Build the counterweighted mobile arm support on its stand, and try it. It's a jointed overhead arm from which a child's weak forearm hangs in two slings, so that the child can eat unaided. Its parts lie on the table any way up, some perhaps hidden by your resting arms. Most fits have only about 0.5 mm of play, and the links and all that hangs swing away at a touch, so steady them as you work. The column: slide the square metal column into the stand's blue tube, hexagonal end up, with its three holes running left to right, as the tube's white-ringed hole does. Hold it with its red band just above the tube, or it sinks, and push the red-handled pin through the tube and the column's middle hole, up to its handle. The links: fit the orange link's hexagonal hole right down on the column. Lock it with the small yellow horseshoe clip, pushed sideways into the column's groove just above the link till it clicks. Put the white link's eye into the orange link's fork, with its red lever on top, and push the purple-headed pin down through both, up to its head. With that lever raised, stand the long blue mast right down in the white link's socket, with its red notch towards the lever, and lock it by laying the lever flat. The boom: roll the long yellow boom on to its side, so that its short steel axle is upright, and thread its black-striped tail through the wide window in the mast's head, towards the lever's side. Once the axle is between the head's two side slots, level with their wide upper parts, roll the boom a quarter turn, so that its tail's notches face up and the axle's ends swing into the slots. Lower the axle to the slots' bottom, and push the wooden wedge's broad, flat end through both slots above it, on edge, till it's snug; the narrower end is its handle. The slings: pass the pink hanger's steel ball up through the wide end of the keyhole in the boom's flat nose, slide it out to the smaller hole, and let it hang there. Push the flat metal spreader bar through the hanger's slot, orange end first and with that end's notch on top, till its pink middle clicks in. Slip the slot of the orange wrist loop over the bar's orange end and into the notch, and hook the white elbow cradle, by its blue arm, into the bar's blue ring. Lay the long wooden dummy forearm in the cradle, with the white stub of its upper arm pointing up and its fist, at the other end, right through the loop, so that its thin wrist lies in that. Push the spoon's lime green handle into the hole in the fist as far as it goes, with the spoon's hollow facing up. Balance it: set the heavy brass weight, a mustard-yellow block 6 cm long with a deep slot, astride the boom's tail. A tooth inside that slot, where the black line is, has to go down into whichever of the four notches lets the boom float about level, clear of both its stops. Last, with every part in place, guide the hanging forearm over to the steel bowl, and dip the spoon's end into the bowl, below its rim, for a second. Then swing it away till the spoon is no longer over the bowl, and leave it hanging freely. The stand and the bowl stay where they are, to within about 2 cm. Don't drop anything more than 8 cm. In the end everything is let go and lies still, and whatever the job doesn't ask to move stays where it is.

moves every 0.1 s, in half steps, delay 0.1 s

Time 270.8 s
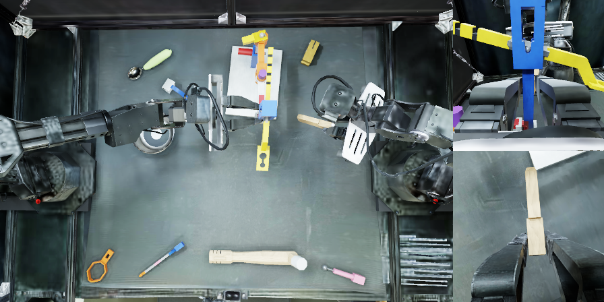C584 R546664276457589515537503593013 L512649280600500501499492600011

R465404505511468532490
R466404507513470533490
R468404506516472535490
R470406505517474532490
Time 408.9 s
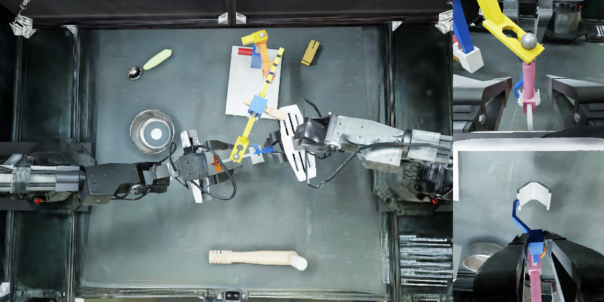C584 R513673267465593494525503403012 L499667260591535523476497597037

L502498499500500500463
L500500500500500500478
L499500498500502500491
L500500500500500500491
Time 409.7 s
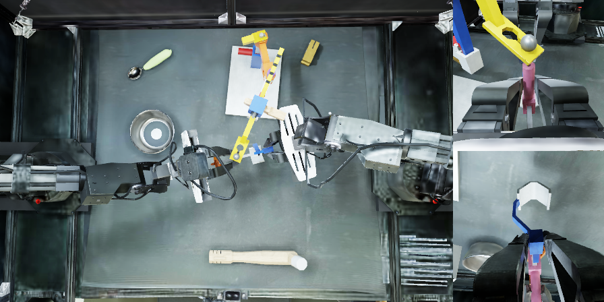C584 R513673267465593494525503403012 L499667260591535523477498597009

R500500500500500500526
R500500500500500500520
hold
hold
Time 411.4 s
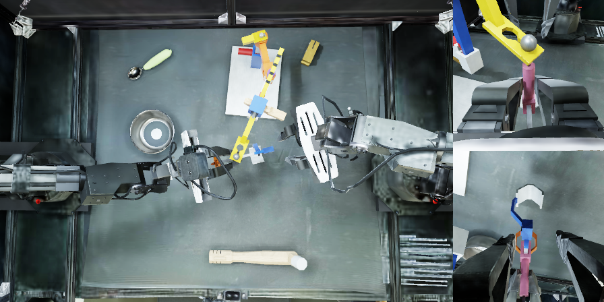C584 R521666265466594497534509406036 L499667260591535523477498597009

R527516459526460494500
R524514463526460496500
R522514463525460497500
R523514465525460497500
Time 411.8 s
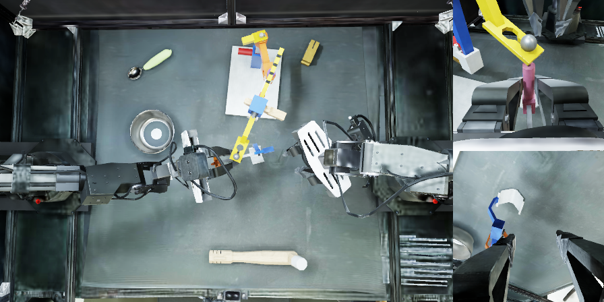C584 R525667258467594503555522419036 L499667260591535523477498597009

R521514466525460497500
R519514467526458496500
R517514467527458498500
R517514467525458499519
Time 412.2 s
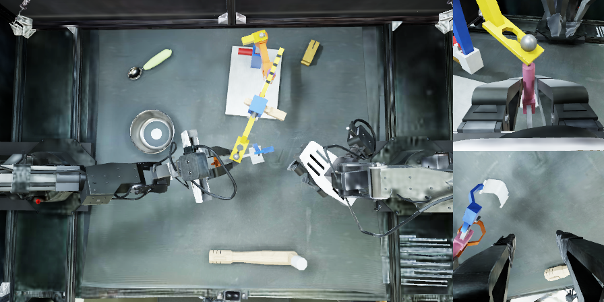C584 R528668251466594509572532439036 L499667260591535523477498597009

R515514468525458499519
R513512469525458499511
R513514469525458499500
R513514469525458499500
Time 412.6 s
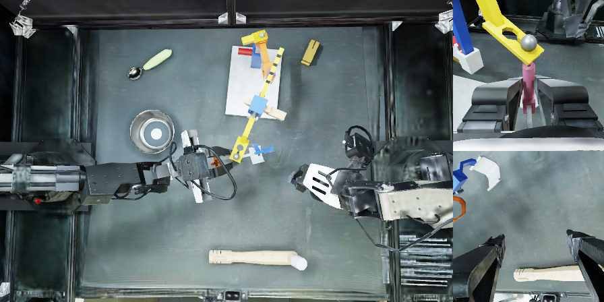C584 R531669244463592513584539463054 L499667260591535523477498597009

R513514469525458499500
R511514468526458500500
R509514468526458500500
R509514468526458500500
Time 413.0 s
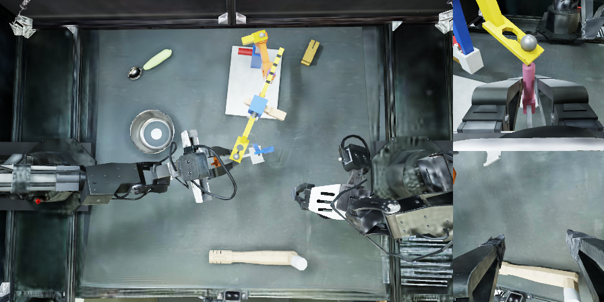C584 R533671238459590516590543491055 L499667260591535523477498597009

R509512468526458500500
R509512468526458500500
R510514466526458500500
R508514467527458502500
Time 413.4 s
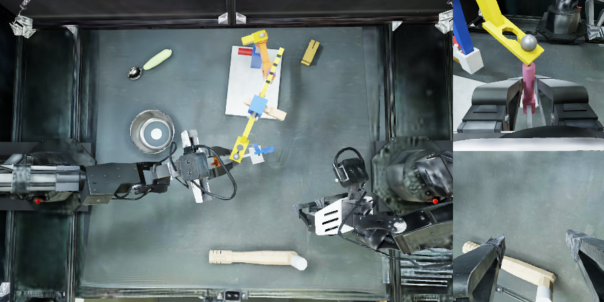C584 R535672232453586518588544519055 L499667260591535523477498597009

R508516465529456502500
R507516463529456502500
R509518464528458500500
R509520464528458500500
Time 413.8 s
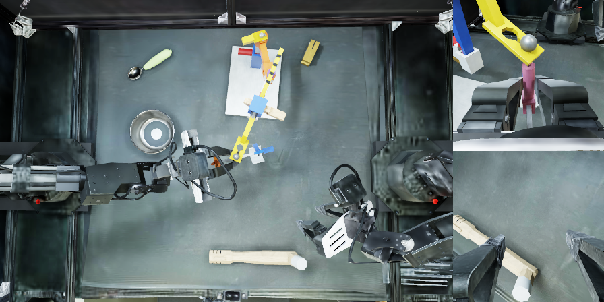C584 R537673225446583517578541546055 L499667260591535523477498597009

R507520463529458502500
R508520460529458502500
R508522460529458502500
R507522458529458503500
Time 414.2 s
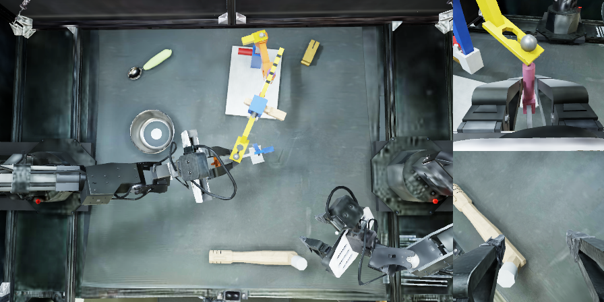C584 R538675219441579515563534569055 L499667260591535523477498597009

R508522456529458503500
R508522456529458503500
R510522455529458503500
R510524455529458503500
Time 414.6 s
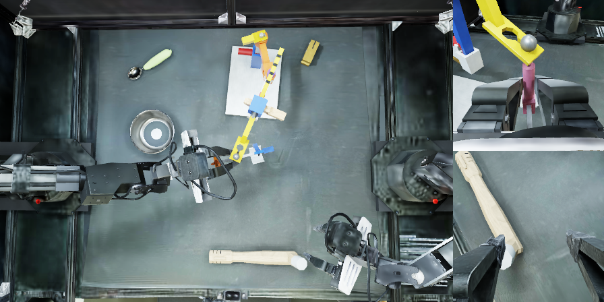C584 R540677211435575511543524587055 L499667260591535523477498597009

R509524453527458504500
R507518469520472503500
R507518474518476502500
R508518476518478502500
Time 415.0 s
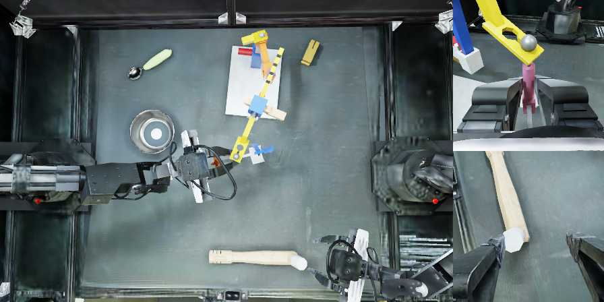C584 R542680204431572507524514596055 L499667260591535523477498597009

R508518471519478503500
R506514476514482503500
R503512481512484502500
R502510484510486503500
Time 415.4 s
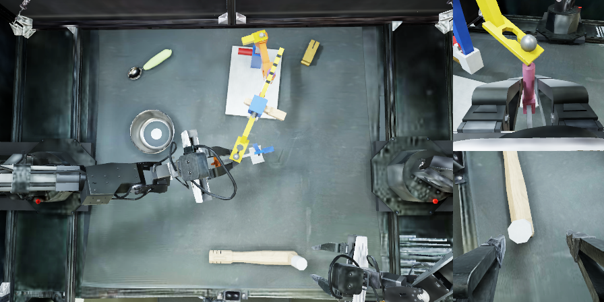C584 R543682200430571505513506599055 L499667260591535523477498597009

R503508481510486503500
R503510481512486502500
R502508484509488501500
R501506487507490502500
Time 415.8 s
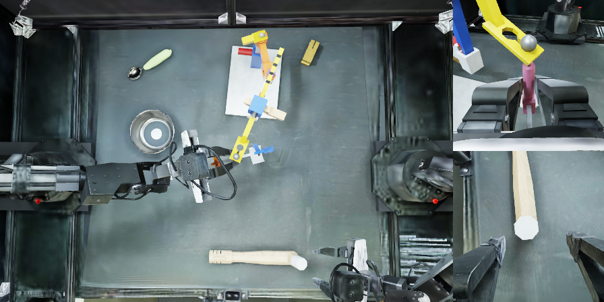C584 R544683198429570503506502600055 L499667260591535523477498597009

R499504487505492502500
R500502489503496501500
R499502492
R500502494
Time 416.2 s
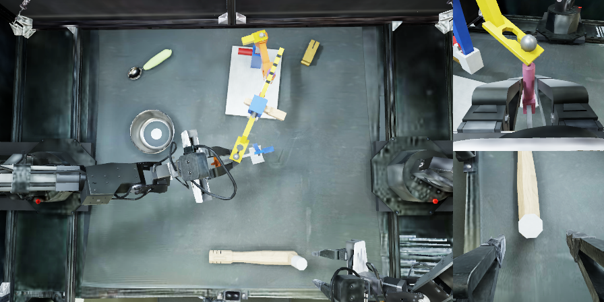C584 R544683197428570502503500600055 L499667260591535523477498597009

R500502496
R499502496
R499502496
R499502496
R499502496
R499502496
R499502496
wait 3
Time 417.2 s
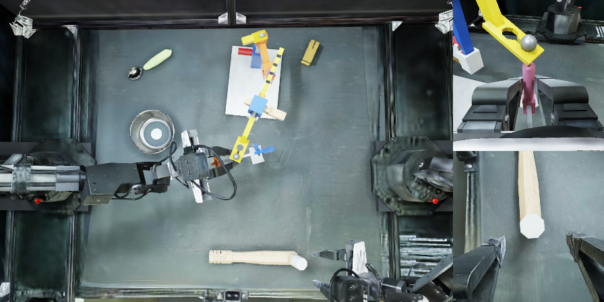C584 R544684197428570502503500600055 L499667260591535523477498597009

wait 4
R489522500
R477540501
R471552503
R471550509
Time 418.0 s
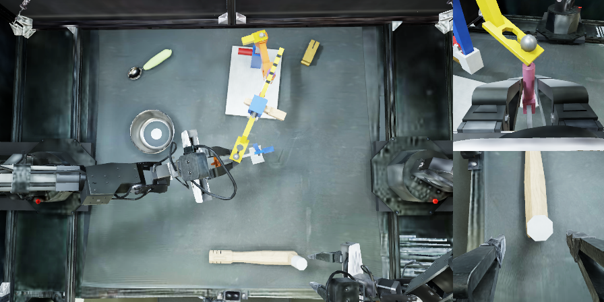C584 R542687195428569500501500600055 L500667260591535523477498597009

R477542513
R484534513
R487530516
R489528515
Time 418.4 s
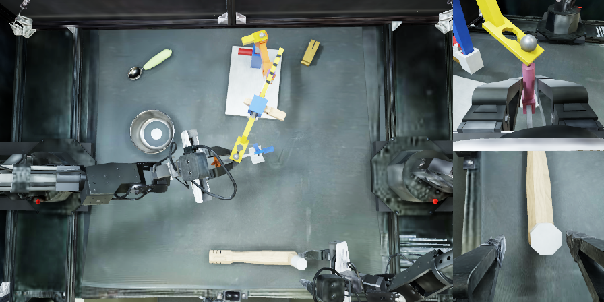C584 R538694194428569500500500600055 L500667260591535523477498597009

R489524515
R491518516
R493516516
R493518516
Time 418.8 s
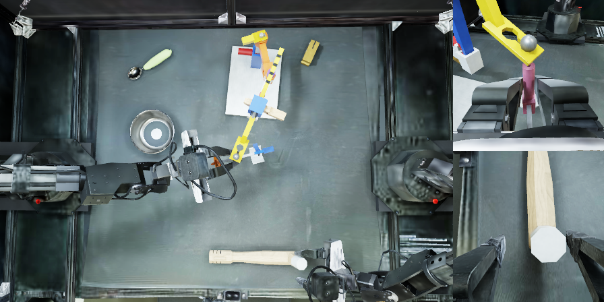C584 R536697194428569500500500600055 L500667260591535523477498597009

R493518516
R493514516
R496508517
R497506514
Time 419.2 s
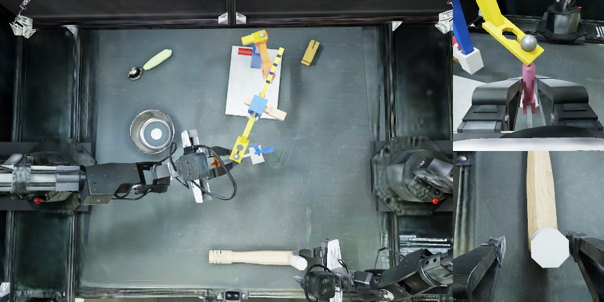C584 R535699194428569500500500600055 L500667260591535523477498597009

R500504515
R500504515
R500502515
R500502515
R500502515
R500502515
R500504515
R501504513
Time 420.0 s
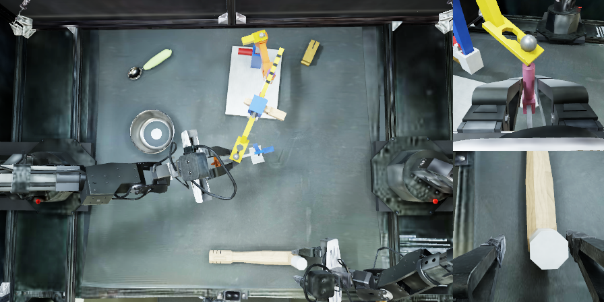C584 R535699195428569500500500600055 L500667260591535523477498597009

R499502509
R500502506
R500502506
R500502506
R500502506
R500500506
R500502506
R501502508
R500502506
R500502506
R500500506
R502500506500502500460
R500502506502502499460
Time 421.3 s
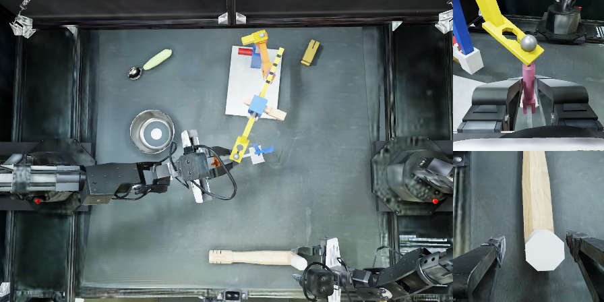C584 R535699195428569501501500600048 L500667260591535523477498597009

R500500506500502500460
R500500506502500499473
R502500506502500499473
R501500504500500500473
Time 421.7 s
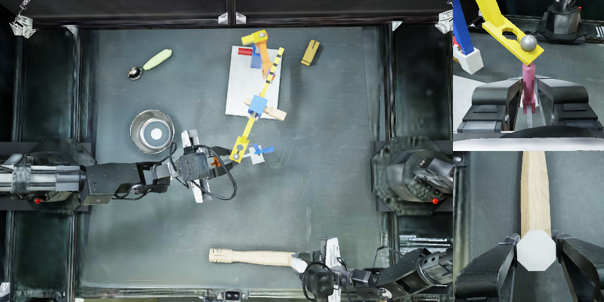C584 R535699195428569501501500600028 L500667260591535523477498597009

R500502506
R501500504
R502500506
R502502506
